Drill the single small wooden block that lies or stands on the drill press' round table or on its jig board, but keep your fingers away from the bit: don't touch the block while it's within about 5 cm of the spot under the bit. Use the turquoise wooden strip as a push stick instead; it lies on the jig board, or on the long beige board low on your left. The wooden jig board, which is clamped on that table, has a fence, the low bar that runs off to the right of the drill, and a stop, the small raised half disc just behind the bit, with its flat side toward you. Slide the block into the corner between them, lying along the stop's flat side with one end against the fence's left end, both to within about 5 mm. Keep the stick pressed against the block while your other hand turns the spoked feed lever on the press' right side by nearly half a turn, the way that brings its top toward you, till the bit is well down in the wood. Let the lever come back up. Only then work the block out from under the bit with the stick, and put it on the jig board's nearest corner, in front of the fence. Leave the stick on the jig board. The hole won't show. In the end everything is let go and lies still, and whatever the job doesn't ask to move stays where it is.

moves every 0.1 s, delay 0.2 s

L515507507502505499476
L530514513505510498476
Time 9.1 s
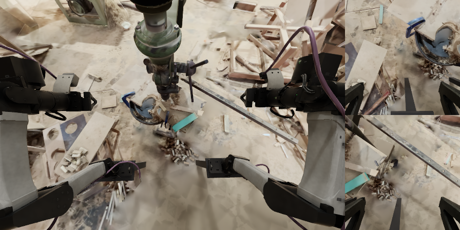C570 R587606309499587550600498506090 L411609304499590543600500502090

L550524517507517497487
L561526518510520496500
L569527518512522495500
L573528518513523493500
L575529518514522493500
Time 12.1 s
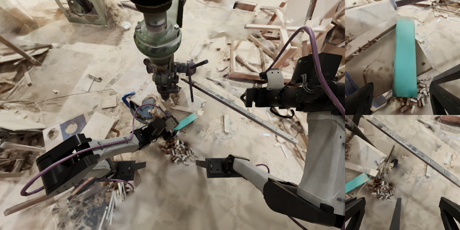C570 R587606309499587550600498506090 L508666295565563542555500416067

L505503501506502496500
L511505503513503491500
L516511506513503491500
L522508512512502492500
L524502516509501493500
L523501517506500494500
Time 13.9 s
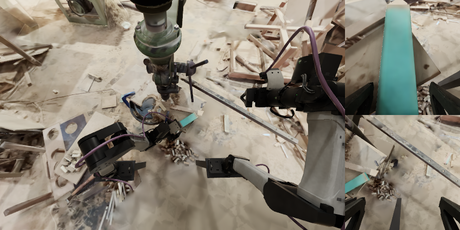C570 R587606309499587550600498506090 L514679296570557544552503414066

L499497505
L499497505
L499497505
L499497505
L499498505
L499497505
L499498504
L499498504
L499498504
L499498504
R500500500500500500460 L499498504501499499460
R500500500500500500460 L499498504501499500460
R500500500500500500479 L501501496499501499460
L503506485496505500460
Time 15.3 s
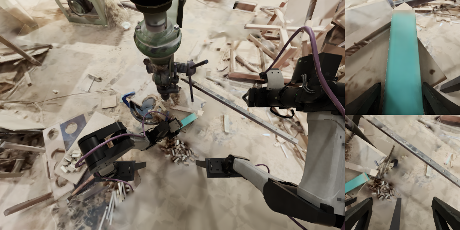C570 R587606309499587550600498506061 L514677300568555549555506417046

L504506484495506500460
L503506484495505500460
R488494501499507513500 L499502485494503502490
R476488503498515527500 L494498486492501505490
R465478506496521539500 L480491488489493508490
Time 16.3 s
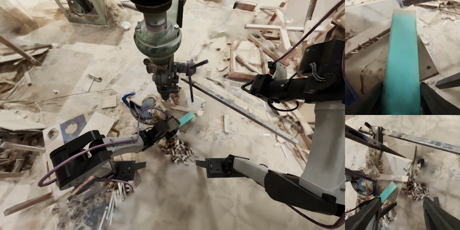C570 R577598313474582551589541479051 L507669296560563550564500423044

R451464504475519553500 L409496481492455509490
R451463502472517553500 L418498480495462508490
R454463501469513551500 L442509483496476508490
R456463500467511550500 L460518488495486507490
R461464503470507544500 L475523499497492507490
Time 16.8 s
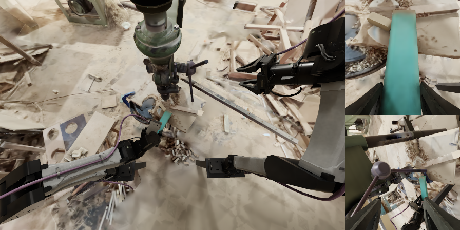C570 R562585319442567546542573446051 L482662287531571563592495461044

R464465505473505539500 L484521506499495507490
R465473505478502531500 L490514508500496505490
R466480503481501525500 L491507508501497503490
R470489500488499516500 L489504504501497504490
R475496499493498509500 L489504502500498504490
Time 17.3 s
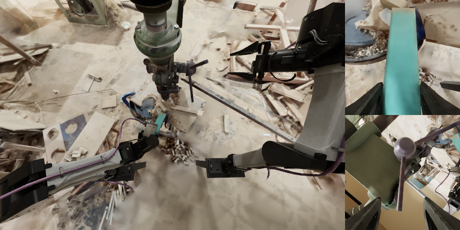C570 R549575323420548536503562422051 L477668286524575562595497468044

R484497497497498505500 L490503502500498504490
R490494495500499503500 L490503502500498504490
R495492494501499503500 L491503501500498504490
R496493493 L492503501500498503490
R496493493502498502500 L493502501501499503490
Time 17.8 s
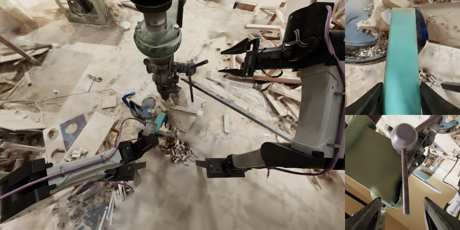C570 R543575325416544531497554416051 L476669286523575563595497468044

R496493493502498502500 L495501501
R496494493 L497500501
R496495494
R497498497
hold
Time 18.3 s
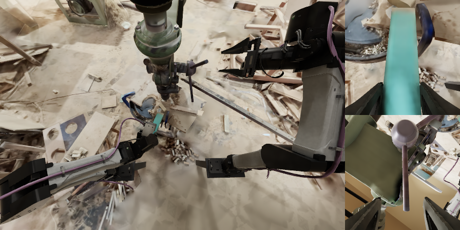C570 R542573324415542531497556417051 L474669286520575563595500469044

hold
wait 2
L502500502497498500490
L503501504494497501490
L508499509495497500490
L516494513497499497490
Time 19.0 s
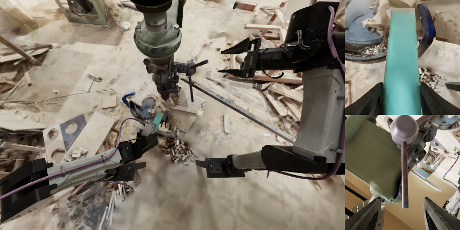C570 R542573323414541531497556417051 L473670287518576563595502470044

L520493517498501495490
L520493519499502495490
L520494523500502495490
L521493525500503495490
L521493527500503494490
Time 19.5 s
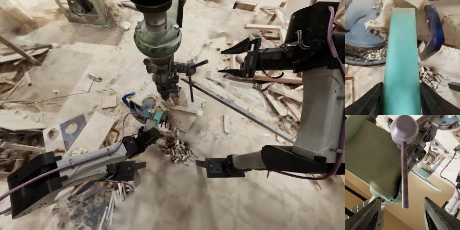C570 R542573323414541531497556417051 L474671292514578561596503473044

L522493528500503494490
L520493524501503495490
L519494520501502495490
L513496510500501496490
L508499503499500497490
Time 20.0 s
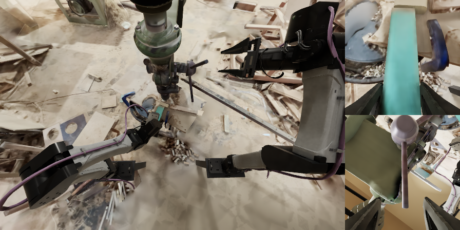C570 R542573323414541531497556417051 L476671300514579560596503474044

L504498495499499498490
L501499489499497498490
L500497485499496498490
L499496483499496498490
L495496490499495497490
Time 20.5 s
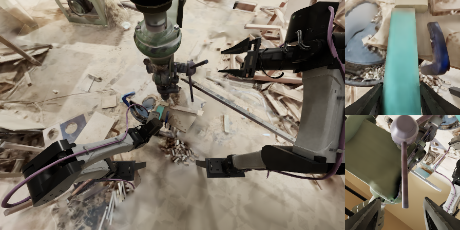C570 R542573323414541531497556417051 L477672301513578561597503475044

L492496499500494497490
L487497505500494497490
L484496509500495497490
L476495513501492497490
L474494515501492497490
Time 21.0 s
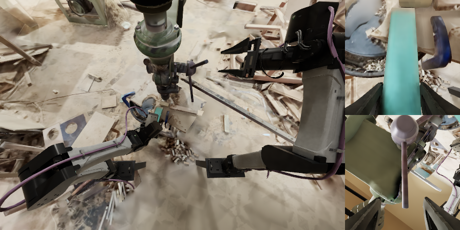C570 R542573323414541531497556417051 L474672298510579561598503479044

L485495510501495496490
L496495506501498496490
L505495501500501496490
L507495501500502496490
L507495501500502496490
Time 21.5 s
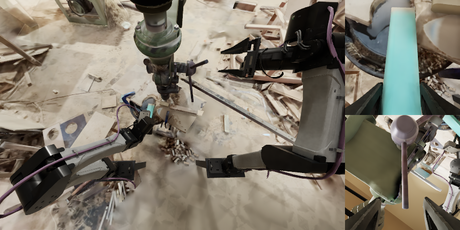C570 R542573323414541531497556417051 L464672302503579562599504490044

L507495501500502496490
L506495501501501496490
L505496502501501497490
L504497502
L502499501
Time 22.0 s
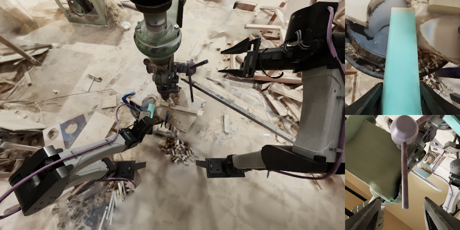C570 R542573323414541531497556417051 L466671302506579562599501488044

hold
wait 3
R493500503500501499500 L503498507501498499490
R485501507501503499500 L507497514502497498490
R479502508501503499500 L508498513501496499490
R478499507502504500500 L510501511501497500490
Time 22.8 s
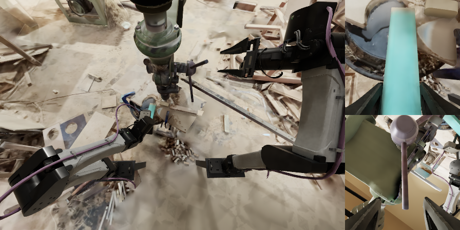C570 R541574323414542530498555417051 L466670303508578562599500488043

R480492504505504500500 L509502506500496500490
R480489501506503500500 L509504503500496501490
R481489500506503500500 L512503502500496501490
R482492501505503500500 L514503500
R484493501504502501500 L513503498
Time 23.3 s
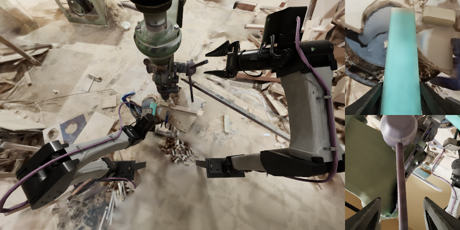C570 R530578325415544529498552415051 L469670306507578563600498491043

R487492501504502501500 L511504497500498502490
R493489499505502501500 L509505497500498503490
R497488497505501501500 L508506498499499503490
R501488497505501500500 L505506499499499503490
R502488496505501500500 L502506499499499503490
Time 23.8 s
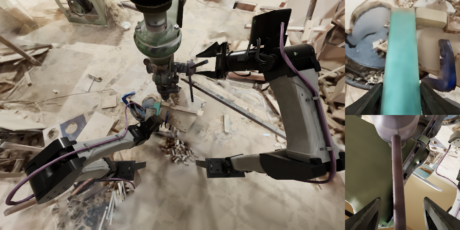C570 R523579326415544528498552415051 L475670306508577563600497491043

R502488496505501500500 L502506498498500503490
R502487496505501500500 L502506497498500503490
R502487496505501500500 L502505498499500503490
R502487496505501501500 L502505497499500503490
R502487496505500501500 L501504497
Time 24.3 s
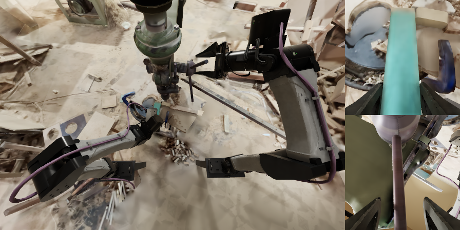C570 R523579326415544529498552415051 L475671306507577563600498491043

R502489497504500501500 L501502498
R501493499
R500497501
hold
hold
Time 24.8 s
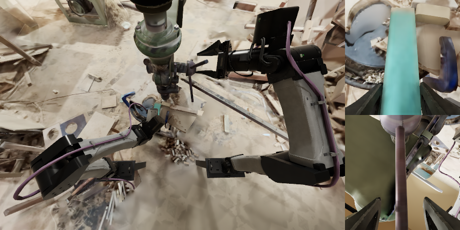C570 R523576325415542530498555417051 L476672305505578563600500491043

hold
R500501501500500500460 L502500500
R500501501500500500460 L503500499
R500507493509497497476 L503500499
R499513486519494495500 L503500499
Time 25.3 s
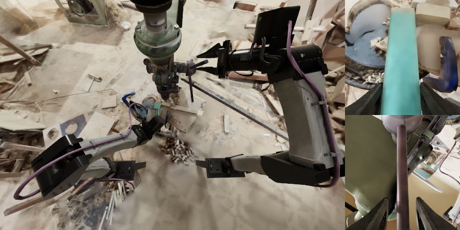C570 R523576324415542531498555417022 L476672305505578563600501492043

R499523478530491491500 L502500500
R498529474536489488500 L502500500
R498537474542487485505 L502500500
R499542474545486483500 L502500500
R499550478549485481500 L502500500
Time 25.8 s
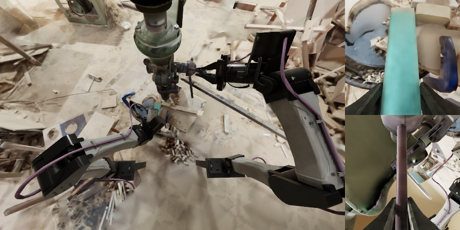C570 R523582318415538536507576435012 L476672305504578563600501492043

R499554482551485479500 L502500500
R500560490553485478500 L502500500
R500563497555486477500 L502500500
R501566507556487476500 L502500500
R501567516556488475500 L502500500
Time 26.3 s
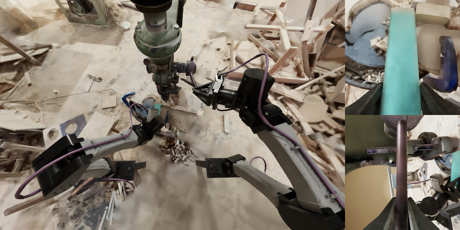C570 R523599310415531543530595492012 L476672305504578563600501492043

R502565527557489474500 L502500500
R503561536558490475500 L502499500
R504552547558491475500 L502499500
R504543554559493477500
R505530559558495478500
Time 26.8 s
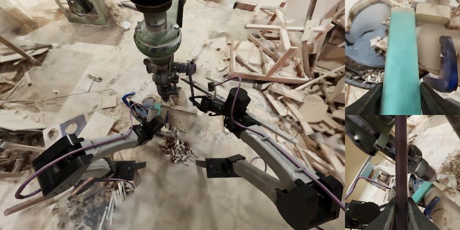C570 R524623316414524546548569554012 L476672305504578563600501492043

R506522563555498480500
R506511564552499480500
R506503565550500481500
R506493562548501482500
R505487560546502483500
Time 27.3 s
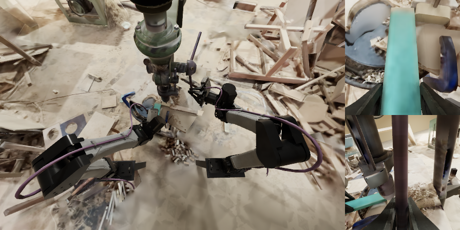C570 R526637338413513548549509587012 L476672305504578563600501492043

R505480555543503484500
R504476552540503486500
R504473545537504487500
R503472540534504489500
R502477528524505493500
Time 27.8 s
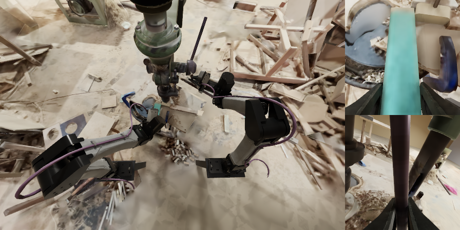C570 R528635357413505549543457580012 L476672305504578563600501492043

R502482519517505496500
R502486513511505498500
R501487511510505498500
R502487511509505498500
R502487511509505498500
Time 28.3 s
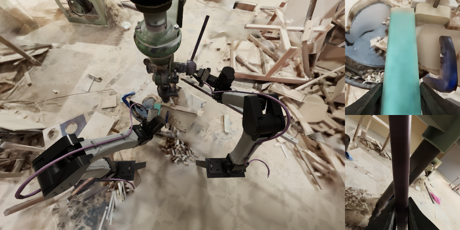C570 R528631363413502550539442571012 L476672305504578563600501492043

R501488510508504499500
R501490508506503500500
R501492505504502501500
R501493503502502501500
R501495501
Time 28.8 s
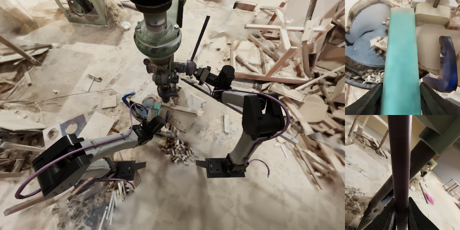C570 R528630366415501552539436566012 L476672305504578563600501492043

R501495501
R501495500
R501496500
R501496500
R501496500
R501496500
R501496500
R501496500
R501496500
R501496500
R500496500
R501496500
R500504490492500505500
R499511479483500508500
R498516465472500513500
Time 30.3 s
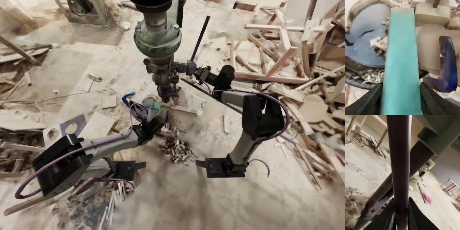C570 R528629366415501553540435565012 L476672305504578563600501492043

R497519454464500515500
R496515444458500517500
R495510438455501519500
R495500432452501520500
R495491430451502521500
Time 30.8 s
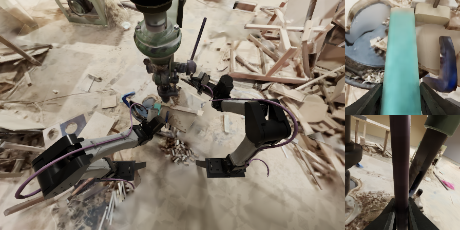C570 R527636352416507555551471581012 L476672305504578563600501492043

R495478432449504521500
R495469434448505521500
R495458441447506522500
R496451447446507522500
R498445459445508521500 L496500501
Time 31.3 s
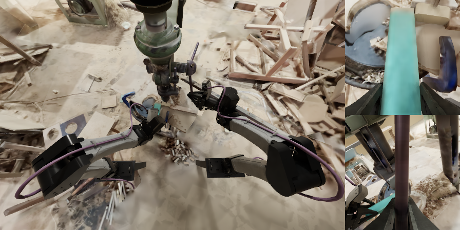C570 R524630324416520551554544572012 L476672305504578563600501492043

R498441467443508520500 L492500503
R499440480443509519500 L489500504
R500440489443510519500 L485500504
R500445499445510518500 L484501502
R500449506446509518500 L483504500
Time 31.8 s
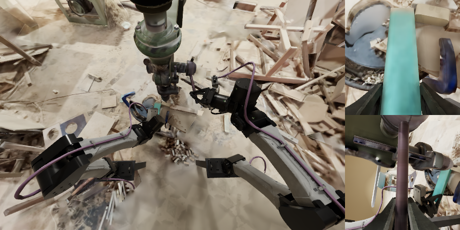C570 R522604312417531546537593506012 L476671306506578563600499492043

R501455512449508517500 L484506499499499503490
R501460516452507517500 L485507498499499503490
R502469517457506516500 L485507497499499504490
R502474516462504515500 L485507496499499504490
R501484507477499510500 L485507496499498504490
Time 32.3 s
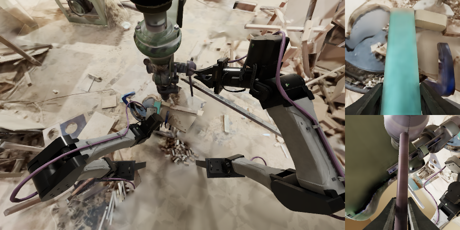C570 R523582321418542540508577436013 L476670307508577563599497490043

R500492498489495507500 L485507496499498504490
R499497492498492504500 L487507497498498504490
R499497492500492504500 L487506498499498504490
R499497492500492504500 L488505498499498504490
R499497492500492504500 L491504498499498503490
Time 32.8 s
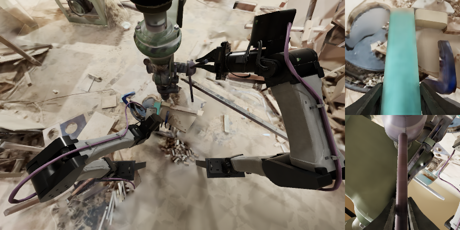C570 R523578326418545536496558419012 L475671307509577563599497489043

R499497492500492504500 L494502499499498502490
R499497492500493503500 L495501500
R499497492501494502500 L496501500
R499497492501495502500 L497500500
R499497493501496501500
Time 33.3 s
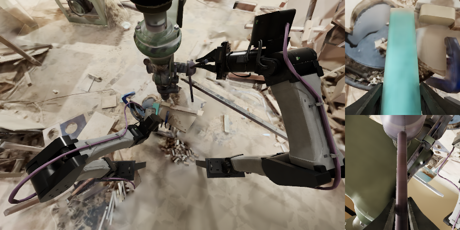C570 R523578326416543533497557418012 L473672306507578562599499490043

R499497493500497501500
R499497493
R499497493
R499497493
R499498493
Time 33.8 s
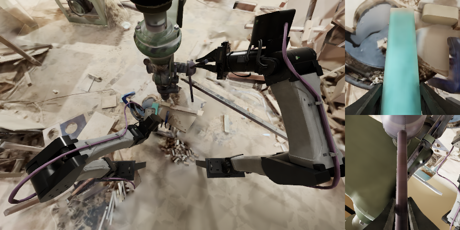C570 R523578325415543532498558418012 L472672306506578562600500491043

R499498493500498500538 L489499489497502502490
R499497493500498500538 L478498477495505504490
R498503493498498499523 L479491475495507503490
R494519493491498498500 L486487477495509502490
R504527495488498497500 L499485481495511501490
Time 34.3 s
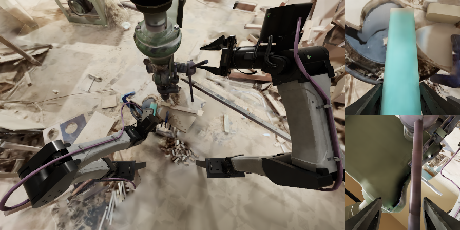C570 R525571325414537535497565424049 L468670303505579562600501491043

R513526492487497497500 L506486480494512501490
R522521492489497497500 L515489481492514502490
R527516494490498498500 L524488483491515502490
R527511494492499499500 L537487486491517501490
R525509493493499499500 L543489487490518501490
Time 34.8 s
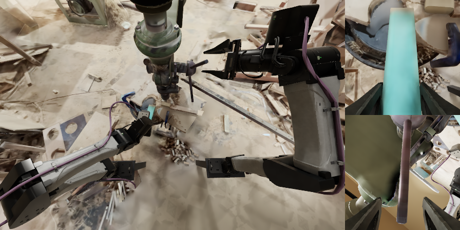C570 R529572322414539532500563422049 L466663297509582557598501483043

R523508494493499499500 L547494489490517502490
R521507497494499500500 L549497490490517503490
R514509499494500500500 L548499498492514502490
R509511501493500500500 L546500505494512501490
R503511501493500500500 L540502513496509499490
